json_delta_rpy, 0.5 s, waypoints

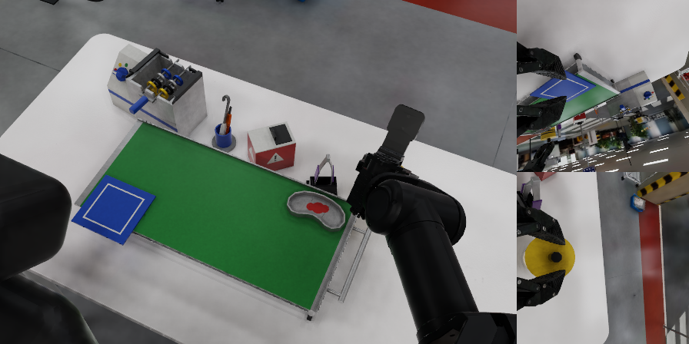R 628 -308 132, 69 -6 -72, -9 -100 0, 45. L 271 225 119, 87 -27 -41, 26 -44 86, 30. Camera -14 -316 1007, 50 23 -83, 42 -91 0

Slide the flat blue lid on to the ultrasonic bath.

{"right": {"position": {"x": -8.8, "y": 1.3, "z": 7.0}}, "left": {"position": {"x": -9.1, "y": -0.3, "z": -5.3}, "rotation": {"roll": -4.1, "pitch": -1.3, "yaw": 1.1}}}
